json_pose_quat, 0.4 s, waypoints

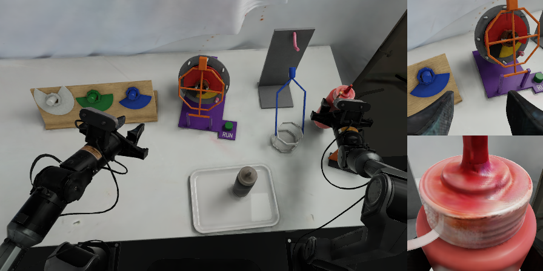R 422 -415 145, 91 -17 -38, -17 -98 2, 67. L 298 166 278, 78 -36 -51, -42 -91 0, 45. Camera -5 -8 871, 42 0 -91, -2 -100 -1
{"right": {"position": [0.422, -0.415, 0.145], "rotation": [0.055, 0.828, -0.068, 0.554], "gripper": 0.067}, "left": {"position": [0.298, 0.166, 0.278], "rotation": [0.107, 0.848, -0.188, 0.483], "gripper": 0.045}}

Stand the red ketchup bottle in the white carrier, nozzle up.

{"right": {"position": [0.378, -0.375, 0.212], "rotation": [0.066, 0.834, -0.058, 0.545], "gripper": 0.050}, "left": {"rotation": [0.106, 0.849, -0.188, 0.483], "gripper": 0.046}}
